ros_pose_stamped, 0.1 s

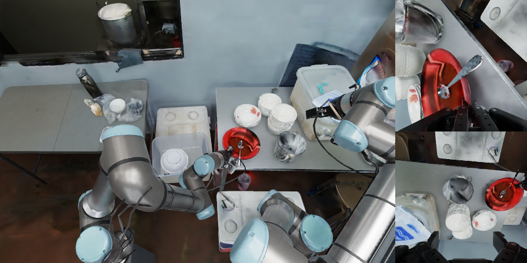R 372 -452 423, 48 1 -88, -3 100 0, 87. L 415 -164 67, 51 -51 -69, -48 49 -73, 6. Camera -119 20 1069, 57 -1 -82, -5 -100 -2
right_pose: {position: {x: 0.3718, y: -0.4525, z: 0.4229}, orientation: {x: -0.012, y: 0.969, z: 0.004, w: 0.246}}
right_gripper: {position: 0.0868}
left_pose: {position: {x: 0.4148, y: -0.1639, z: 0.0667}, orientation: {x: -0.350, y: 0.849, z: -0.365, w: 0.153}}
left_gripper: {position: 0.0062}

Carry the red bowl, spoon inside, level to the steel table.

right_pose: {position: {x: 0.3720, y: -0.4526, z: 0.4229}, orientation: {x: -0.012, y: 0.969, z: 0.004, w: 0.246}}
right_gripper: {position: 0.0872}
left_pose: {position: {x: 0.4148, y: -0.1647, z: 0.0543}, orientation: {x: -0.350, y: 0.848, z: -0.367, w: 0.152}}
left_gripper: {position: 0.0002}
